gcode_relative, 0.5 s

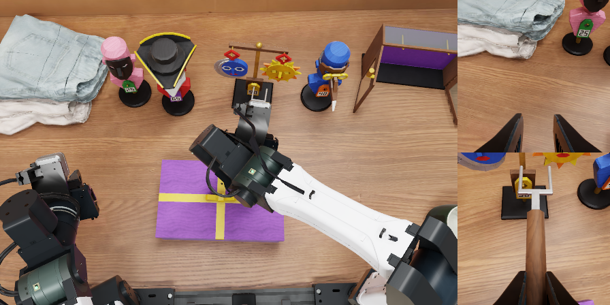R 324 -23 176, 71 -16 -69, -20 -98 2, 14. L 234 321 205, 81 15 -57, 19 -98 1, 22. Camera 34 33 899, 33 -1 -94, -2 -100 0

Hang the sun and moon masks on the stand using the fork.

T1 G91 G1 X-21.9 Y-52.7 Z12.7 A10.2 B2.7 C-16.2 S0.0
T2 G91 G1 X0.0 Y0.0 Z0.0 A0.0 B0.0 C0.0 S21.8
